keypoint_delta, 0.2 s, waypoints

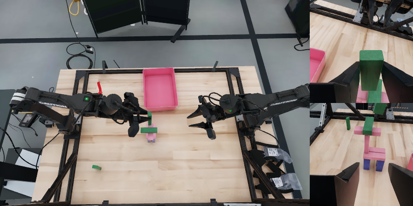R 144 804 284, -87 47 -11, -13 0 99, 33. L -40 759 293, 87 49 6, 19 -22 -96, 23. Camera 1036, -1 91 42, 100 1 0

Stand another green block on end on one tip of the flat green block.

R500500500499500504500500496 L504501478500495500514478481
